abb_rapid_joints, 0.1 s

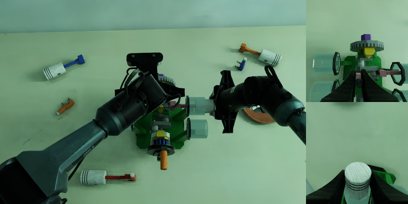R joints 17 101 -65 14 42 97, 362 -161 121, 27 25 -93, -96 3 -28, 40. L joints -45 110 -93 22 59 -54, 369 19 195, 47 -3 -88, -2 -100 2, 10. Camera 18 12 855, 44 0 -90, -2 -100 -1
T_ROB_R: MoveAbsJ [17.2,101.3,-65.0,14.0,41.6,96.9], vmax, fine, tool0;
T_ROB_R: g_MoveTo 39.6;
T_ROB_L: MoveAbsJ [-45.5,110.2,-92.8,21.5,58.7,-53.5], vmax, fine, tool0;
T_ROB_L: g_MoveTo 10.5;

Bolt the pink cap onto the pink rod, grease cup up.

T_ROB_R: MoveAbsJ [18.2,101.6,-65.4,13.7,41.4,97.6], vmax, fine, tool0;
T_ROB_R: g_MoveTo 0.0;
T_ROB_L: g_MoveTo 0.0;
